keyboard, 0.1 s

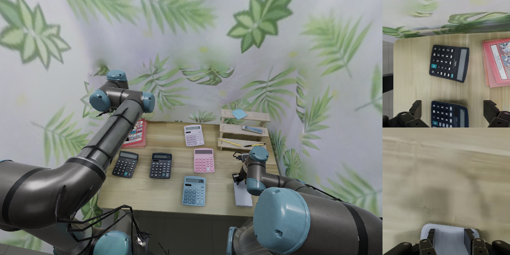R 302 967 407, 0 100 1, 100 0 8, 45. L -295 742 557, -1 98 -22, 4 22 98, 88. Camera 986, 2 77 63, 100 -2 0

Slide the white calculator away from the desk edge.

R> a1 s2 x1 L> x1
